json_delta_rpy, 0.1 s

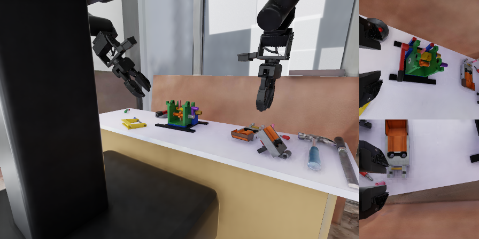R 394 -324 100, 1 8 -100, 98 -17 0, 23. L 223 132 147, 44 -46 -77, -90 -25 -37, 40. Camera -368 -459 231, 80 55 -25, 57 -82 0

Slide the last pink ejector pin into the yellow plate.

{"right": {"position": {"x": 1.2, "y": -5.3, "z": -1.3}, "rotation": {"roll": -0.4, "pitch": 0.0, "yaw": -0.3}, "grip": 0.30}, "left": {"grip": 0.50}}
